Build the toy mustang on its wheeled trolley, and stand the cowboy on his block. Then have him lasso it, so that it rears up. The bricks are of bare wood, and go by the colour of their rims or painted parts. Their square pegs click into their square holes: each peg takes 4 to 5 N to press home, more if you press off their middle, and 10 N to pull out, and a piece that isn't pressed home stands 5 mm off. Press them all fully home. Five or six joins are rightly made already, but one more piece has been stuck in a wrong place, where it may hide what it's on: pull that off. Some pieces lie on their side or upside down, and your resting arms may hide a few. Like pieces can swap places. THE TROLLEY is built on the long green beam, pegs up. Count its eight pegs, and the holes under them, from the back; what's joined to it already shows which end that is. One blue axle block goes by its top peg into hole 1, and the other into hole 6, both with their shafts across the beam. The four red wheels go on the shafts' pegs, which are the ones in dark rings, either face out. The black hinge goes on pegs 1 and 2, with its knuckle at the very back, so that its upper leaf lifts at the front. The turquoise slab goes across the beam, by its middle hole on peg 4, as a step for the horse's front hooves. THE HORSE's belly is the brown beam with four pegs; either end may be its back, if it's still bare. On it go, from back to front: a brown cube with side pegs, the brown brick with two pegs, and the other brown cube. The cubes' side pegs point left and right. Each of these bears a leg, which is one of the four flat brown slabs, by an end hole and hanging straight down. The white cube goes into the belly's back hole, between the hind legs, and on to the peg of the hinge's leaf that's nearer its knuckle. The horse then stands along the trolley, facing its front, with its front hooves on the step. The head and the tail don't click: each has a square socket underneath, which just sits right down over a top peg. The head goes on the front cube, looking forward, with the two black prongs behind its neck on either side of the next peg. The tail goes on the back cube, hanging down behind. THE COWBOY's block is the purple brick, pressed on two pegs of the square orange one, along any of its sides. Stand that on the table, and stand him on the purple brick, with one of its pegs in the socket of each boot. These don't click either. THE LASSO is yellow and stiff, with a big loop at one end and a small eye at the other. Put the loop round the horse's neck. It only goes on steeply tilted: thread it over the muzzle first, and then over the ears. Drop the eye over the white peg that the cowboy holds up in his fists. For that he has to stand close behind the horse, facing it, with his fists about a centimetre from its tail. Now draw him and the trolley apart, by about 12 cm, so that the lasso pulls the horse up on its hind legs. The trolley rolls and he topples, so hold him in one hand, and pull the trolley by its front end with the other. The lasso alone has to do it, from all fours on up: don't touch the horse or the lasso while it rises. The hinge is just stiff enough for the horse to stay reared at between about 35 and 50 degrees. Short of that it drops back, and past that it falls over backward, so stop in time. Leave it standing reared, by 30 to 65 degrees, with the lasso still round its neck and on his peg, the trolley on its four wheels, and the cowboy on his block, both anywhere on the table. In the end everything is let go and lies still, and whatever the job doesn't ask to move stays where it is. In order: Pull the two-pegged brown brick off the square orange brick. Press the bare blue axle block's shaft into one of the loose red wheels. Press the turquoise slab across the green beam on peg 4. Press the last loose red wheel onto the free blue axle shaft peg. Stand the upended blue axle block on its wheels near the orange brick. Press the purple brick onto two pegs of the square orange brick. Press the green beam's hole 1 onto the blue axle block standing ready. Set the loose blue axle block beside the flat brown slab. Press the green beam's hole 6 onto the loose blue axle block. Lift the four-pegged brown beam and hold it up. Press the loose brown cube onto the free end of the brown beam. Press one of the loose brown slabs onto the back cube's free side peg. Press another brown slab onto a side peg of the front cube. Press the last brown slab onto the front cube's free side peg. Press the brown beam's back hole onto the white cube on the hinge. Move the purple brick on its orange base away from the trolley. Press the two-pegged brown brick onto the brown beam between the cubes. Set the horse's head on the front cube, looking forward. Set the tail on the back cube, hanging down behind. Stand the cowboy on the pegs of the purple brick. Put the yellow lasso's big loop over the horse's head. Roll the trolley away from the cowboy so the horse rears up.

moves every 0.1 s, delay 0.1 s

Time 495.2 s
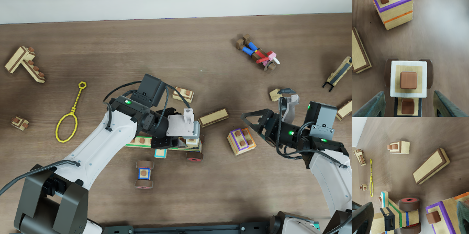C570 R550697320432555549557581487074 L504696308565576495494498400043

L486487499500482502511
L488501493496477504505
L486511490491474507500
L486514490490473508500
L486513490491472508500
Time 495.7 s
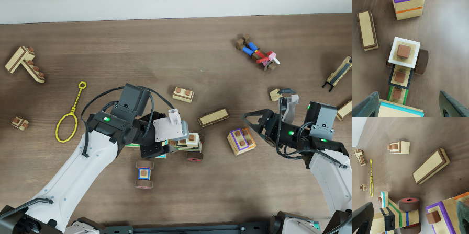C570 R550697320432555549557581487074 L497692304563577508517497402053

L486513490492472508500
L485512491492471509500
L485511492492471509500
L484509494493470508500
L484509493494470508500
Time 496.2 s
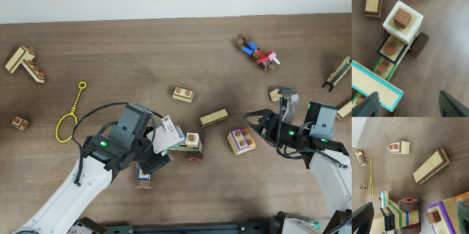C570 R550697320432555549557581487074 L493695298552583519547490412053

L483508492494470509500
L482509492494470509500
L482508494495470509500
L482508494495469509500
L482507494495469508500
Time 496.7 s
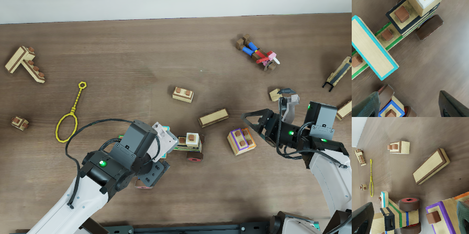C570 R550697320432555549557581487074 L488697291537589526573489433053

L481507494496469508500
L481506494497469508500
L482506494497469509500
L482506495498469509500
L482505496498469509500
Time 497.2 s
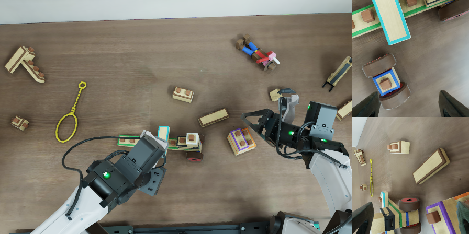C570 R550697320432555549557581487074 L482699285521594527592491461053

L483504496499469508500
L487508501500475507500
L492510506502481505500
L493514508502487505500
L494514507502491505500
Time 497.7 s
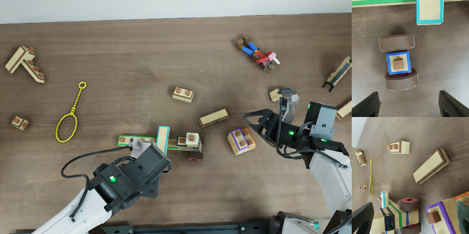C570 R550697320432555549557581487074 L477702282507596526599495491053

L495513506501493505500
L495512506501494505500
L495512506501495505500
L495512506501495505500
L495510506502496505500
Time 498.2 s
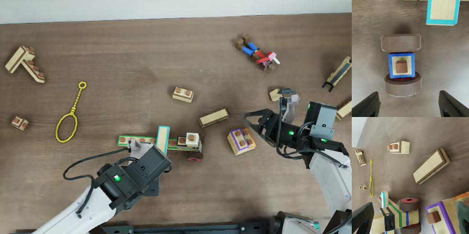C570 R550697320432555549557581487074 L477706282505597525600496496053

L495507506502497505500
L495505507502497505500
L496504507502498505500
L496503507502498505500
L497503507502498504500
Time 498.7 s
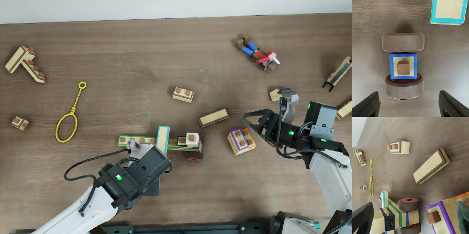C570 R550697320432555549557581487074 L477707282504597525600497497053

L497503507502498504500
L497503506502498504500
L497503506502498504500
L497503506502498504500
L497503507502498504500
L497503507502498504500
L497502505502499504500
L498501505502499503500
L498501505502499503500
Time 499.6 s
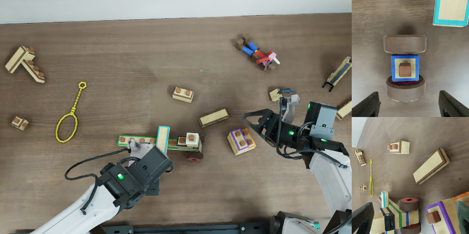C570 R550697320432555549557581487074 L476707282502597525600498498053

L498501505502499503500
L498501505502499503500
L498501504502499503500
L498501504502499502500
L498501504
L498501504
L498501504
L498501504
L498501503
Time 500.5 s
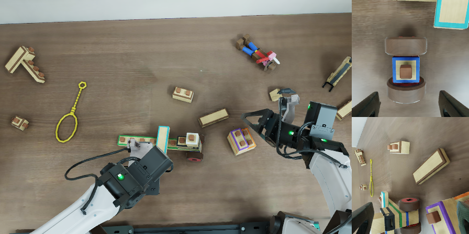C570 R550697320432555549557581487074 L476707283502596526600499499053

L499501502
L499501501
hold
hold
hold
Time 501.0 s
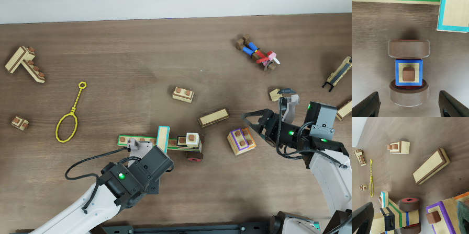C570 R550697320432555549557581487074 L475707283500596527600500499053

L501508502
L501516504499500501500
L499523504
L497523503
L497520503
L497516503
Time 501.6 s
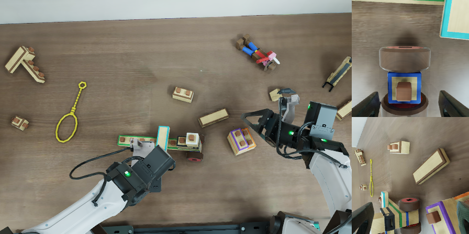C570 R550697320432555549557581487074 L476715285500596528600500500053

L498510501
L498508501
L499508501
L499509501
L498510501
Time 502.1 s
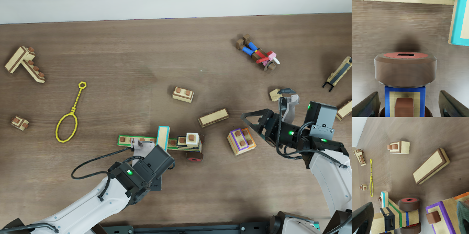C570 R550697320432555549557581487074 L476719286499596528600501500053

L499509501
L499508501
L499505500
L499503500
L499502499
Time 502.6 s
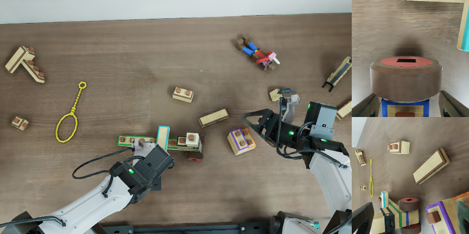C570 R550697320432555549557581487074 L476722287499596527600501500053

hold
hold
hold
hold
hold
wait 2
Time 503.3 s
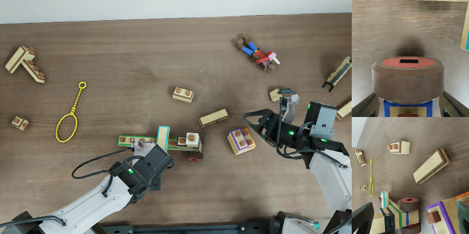C570 R550697320432555549557581487074 L475722287498596527600502499053

L502500499499501499460
L502500499499500499460
L500501498499500500467
L499502497499500500470
L499502497499500500470
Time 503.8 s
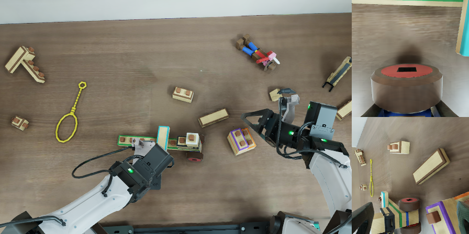C570 R550697320432555549557581487074 L476722288499596528600501499031

L499502497499500500470
L499502497
L499502496
L499502496
L499502496
L499502496
L499502496
L499502496
L500502496
L502488499499500499490
L504474501500500498490
L508460506503499496490
L516449515507499492490
L520436519508498492490
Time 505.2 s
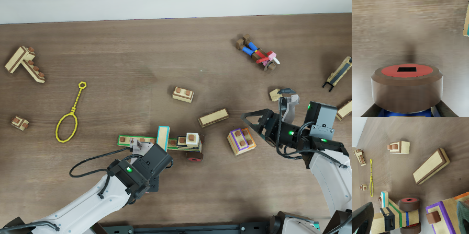C570 R550697320432555549557581487074 L474717286497597524600504498031

L519430517506497494490
L520426518506496494490
L520427518506496495490
L520431517504495496490
L520435517503495497490
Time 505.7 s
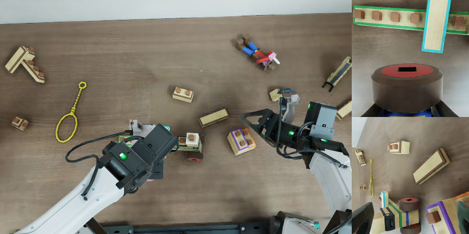C570 R550697320432555549557581487074 L479691290499597526600501501031

L526450523504493497490
L532465527504492498490
L530478525503491499490
L530486526503490500490
L531488528504489499490
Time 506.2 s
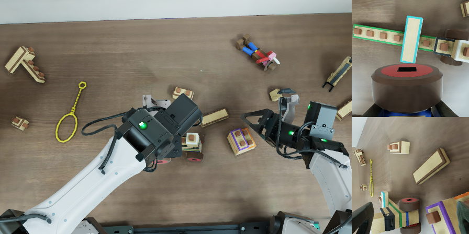C570 R550697320432555549557581487074 L489678299497597525600501507031

L533491530504489499490
L533492529504489500490
L534490530505489499490
L533489529505489499490
L532490529505489499490
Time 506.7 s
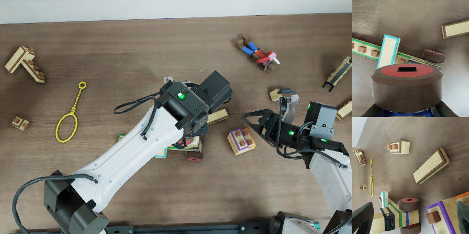C570 R550697320432555549557581487074 L503678311494597524598502518031

L533492529506489499490
L528493524506491499490
L525503521505492499490
L523512521505493499490
L523518520504493499490
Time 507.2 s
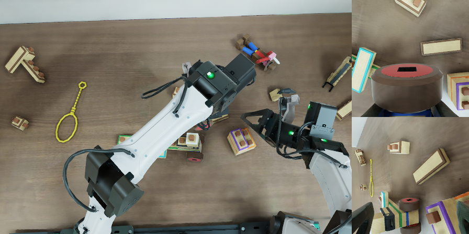C570 R550697320432555549557581487074 L514680321491597524596501528031

L523524520504494499490
L521525519504495499490
L520526518505496500490
L520526517505496500490
L519527517505496500490
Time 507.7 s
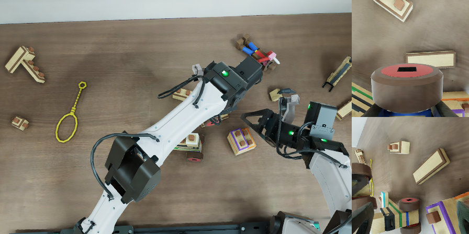C570 R550697320432555549557581487074 L521695329490597524594502533031

L519525516504496499490
L515515512504497499490
L512511509504497499490
L510508508505498499490
L509509507505498499490
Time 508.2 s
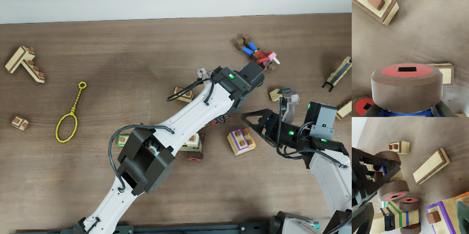C570 R550697320432555549557581487074 L525706333490597524594501535031

L506512503503498501490
L502515500501498503490
L502515499501498503490
L502513500502498502490
L502511500502498502490
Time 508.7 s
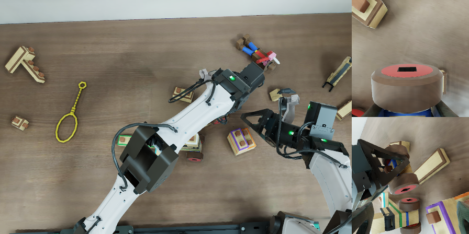C570 R550697320432555549557581487074 L527710335492596526593499536031

L502511499501499502490
L502510500502499502490
L501508499501499503490
L500506498501499503490
L501503499501499502490
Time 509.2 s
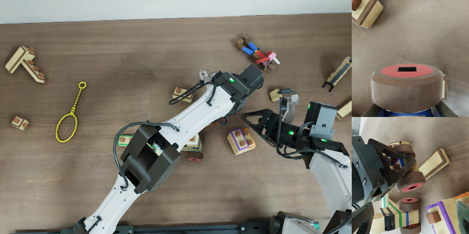C570 R550697320432555549557581487074 L528713336492596526593498536031

L501501499502499502490
L501501499502499502490
L501501499502499502490
L501501499502499502490
L501501499502499502490
L501501498
hold
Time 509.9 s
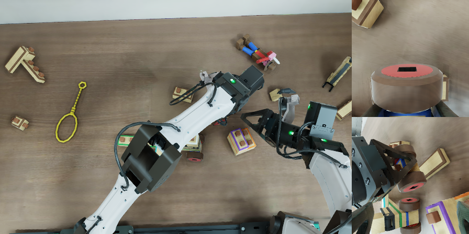C570 R550697320432555549557581487074 L528714336491596527593499536031

hold
hold
hold
hold
hold
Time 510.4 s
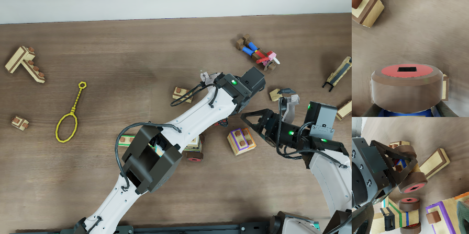C570 R550697320432555549557581487074 L528714335490596528593499537031

L501506500
L501510500
L501509499
L500509499
L501507500
L501506500
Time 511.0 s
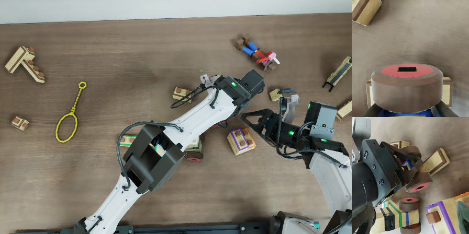C570 R550697320432555549557581487074 L528717335489596528593500537031

L500507500
L500507500
L500506500
L500505500
L500503500
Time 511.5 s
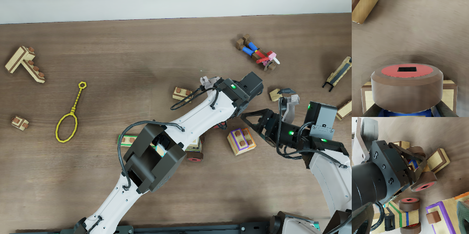C570 R550697320432555549557581487074 L528720335489596527593500537031

hold
hold
hold
hold
R504490489501500499479 L501500500499500500514
R508481478502500498479 L501500500499500500512
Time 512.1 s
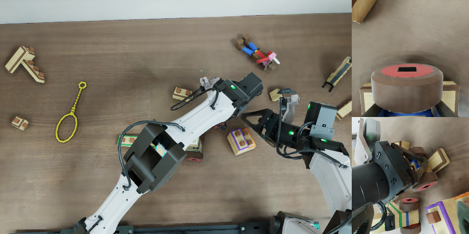C570 R551697319432555548556581486069 L528720335489596527593500537031

R510475477505499497490 L501499500499500500510
R510470478509497495500 L501498501
R511468477510496495500 L502496502
R510469485512496495500 L502496502
R510467485513495494500 L503481500501500497500
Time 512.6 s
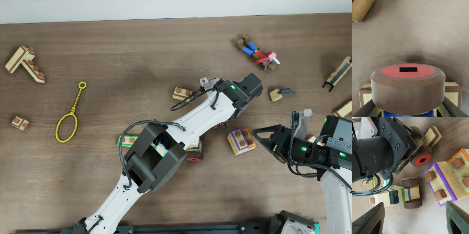C570 R555691306434558548557580480054 L528721335489596527593501537042

R510467479511495494500 L504465499502500496500
R512465476512495493500 L506450498503501494500
R513464478515495492500 L510436500506501491500
R510466480516492490500 L499433504508503485500
R507468481517489488500 L486435506508505481500
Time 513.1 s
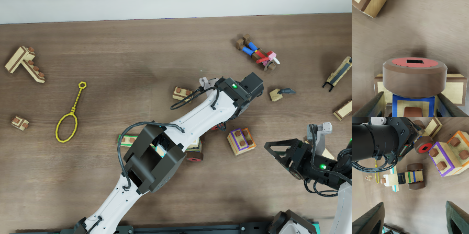C570 R559680294436559549557580480054 L527716333488596526593502536042

R504477490516489488500 L483451502504505486500
R499486498515485486500 L472468503501506488533
R492492499511482485500 L468484503501508487533
R491494498507484487500 L469487498499509489515
R490495497505486488500 L467480500500510488500
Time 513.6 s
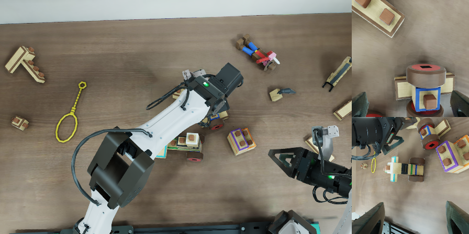C570 R558674290435560547567574498054 L517707335503595532593486533074

R491497497504487488500 L469476501502511485500
R490497498504486488500 L464478500502513484500
R495497500503491491500 L475479499502511487500
R495497500502491491500 L477480498502512487500
R493497500502490490500 L475481498502513485500
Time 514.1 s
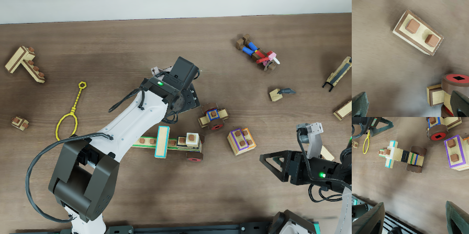C570 R554673288435566538574565514054 L501705336516593532593474528074

R491496499503488489500 L468481498502513483500
R495497500502493491500 L476480500503511485500
R495497500502493491500 L479479498504513485500
R494497500502491490500 L478479498505514483500
R492496500503489489500 L470479499505514482500
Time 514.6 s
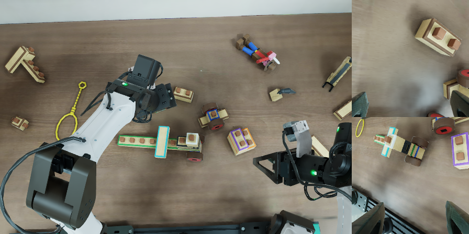C570 R550674287437572530578557526054 L487705336531591529590462521074

R495496501503493491500 L480478500506512485500
R495497501503493491500 L482476499507513484500
R494497500503492490500 L479474499507514482500
R492496500503489489500 L470472500507514480500
R496496501503493492500 L481474502508512484500
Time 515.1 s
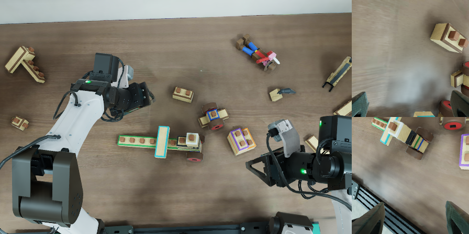C570 R546674286442578523579548539054 L472704336546585526584449516074

R496496502503493491500 L484473506511513484500
R494496502504491490500 L480473509511514482500
R492495502504489489500 L471474511510513481500
R491497502504488488500 L467474514512512481500
R490498503503487486500 L468472514515513480500
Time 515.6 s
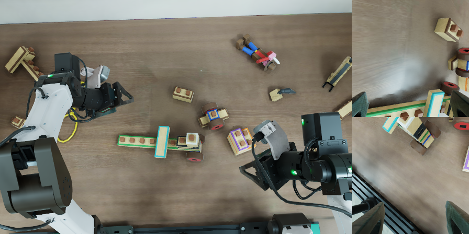C570 R542673285447583517576537553054 L458702335562576520576436511074

R493498504503490488500 L475472515516511483500
R493498504504490487500 L473472517518510483500
R491498503505488486500 L469472516518510482500
R492497504504490489500 L475475517518508485500
R492497505504489488500 L485481517519505491500
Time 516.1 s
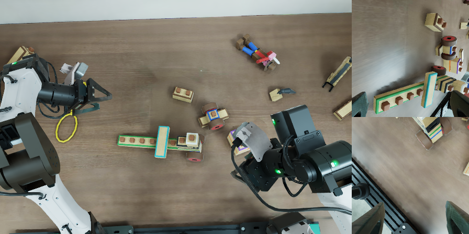C570 R537673283457590510568525568054 L445698336577562514562422504074

R490497504505487486500 L496481514517503494500
R487497502505484484500 L501479511513501495500
R488498501505483483500 L501481510510500495500
R488499502506483483500 L501482510509499495500
R487497503507482483500 L501482510508499495500
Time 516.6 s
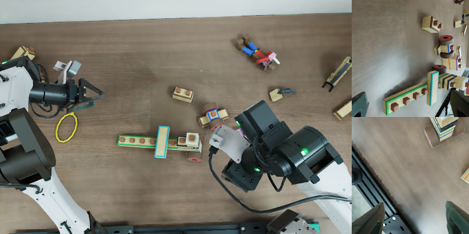C570 R530673283471596503555513583054 L442698337580558516560420495074

R487497503507482483500 L501482509508499495500
R487497504507481483500 L500482509508499496500
R487497504507480483500 L500482509508499496500
R487497504507479484500 L500482509508499496500
R479504511506480485500 L500482509508499496500
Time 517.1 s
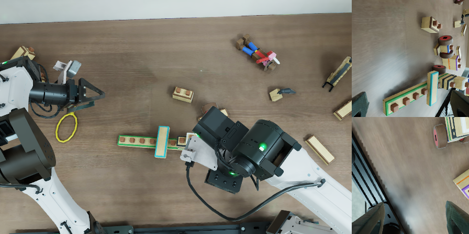C570 R523673281493600502531500595054 L442698337580558516560420495074

R473510517506482485500 L500482509508499496500
R479510515504487488500 L501484508506499496500
R481514517503492492500 L501488505505499497500
R478514522503495496500 L501492503503499498500
R471519525502496496500 L500495501
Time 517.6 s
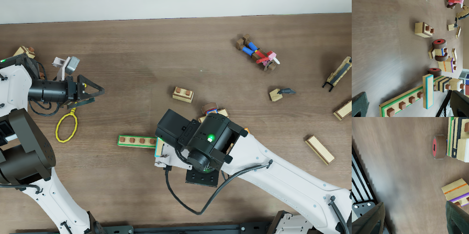C570 R514678285505600503517496598054 L443695339581555519557418491074

R479515519501497496500 L500495501
R480516519501497497500 L500496501
R476516522502497498500 L500496501
R470521526501497497500 L500496501
R479517519500498496500 L500496501
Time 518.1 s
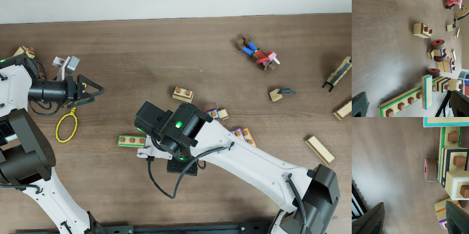C570 R504686292508600501516497599054 L443695340582554520557418491074

R479517520501498497500 L500496501
R475516523501498498500 L500496500
R471522526501498497500 L499497500
R480519520500498497500 L500497500
R481519520500498496500 L499497500
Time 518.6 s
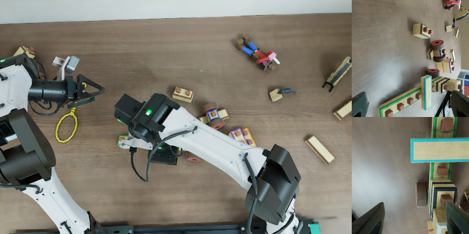C570 R493695299513599498515500599054 L443694340582554520556418491074

R478517523501498497500 L499497500
R477520523500498497500 L499497500
R485521518499498495500 L499497500
R488517516500498496500 L499497500
R489513514501498497500 L499497500
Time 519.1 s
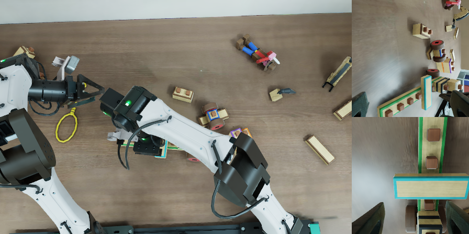C570 R485701306514599498515500599054 L443694340582554520556418491074

R491511512501498497500 L499497500
R494511511500498497500 L499497500
R495511510500498497500 L499497500
R496510509500498497500 L499497500
R496510508500498497500 L499497500
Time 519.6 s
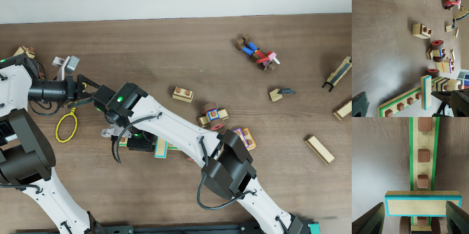C570 R481704309514599497515500599054 L443694340582554520556418491074

R497510508500498497500 L500498500
R497510508500498497500
R499509506500498497500
R501507505500498497500
R502506504501498497500
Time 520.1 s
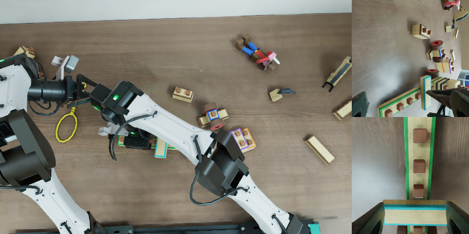C570 R479706310515599497515501599054 L443694340582554520556418490074

R502505504501498498500
R502505504501498498500
R503505504500498497500
R504505503500498497500
R502506504
R502506504501498498500
R503506504501498497500
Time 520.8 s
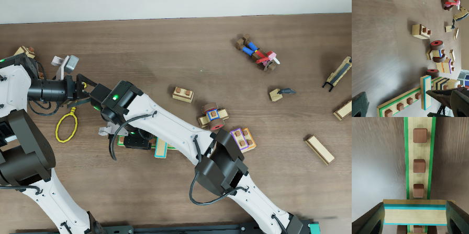C570 R479706310515599497514501599054 L443694340582554520556418490074

R504506503500498497500
R503506503500498497500
R503506504501498497500
R502506504
R503506504
R503506504501498497500
R503506504500498497500
R503506504500499497500
R502506504
R502506504
R502506504
R502506503
R503507503
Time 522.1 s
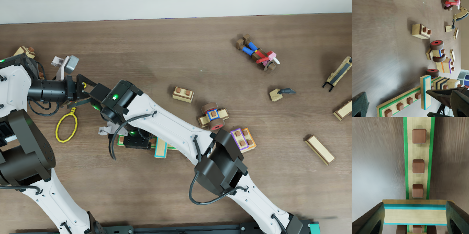C570 R479705311515599497514501599054 L443694340582554520556418490074

R503507503
R503507503
R505515504501498498500
R508524504501498497500
R511521502500498496500
R510513502501498497500
R507510503
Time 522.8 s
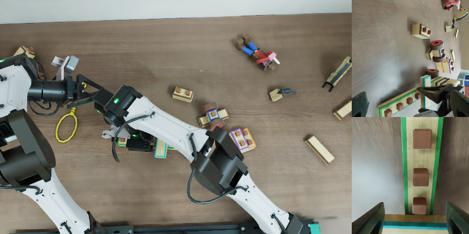C570 R480714311517598496515502599054 L443694340582554520556418491074

R508509502
R508505503
R505497504503498500500
R505495505503498500500
R504496505503498501500
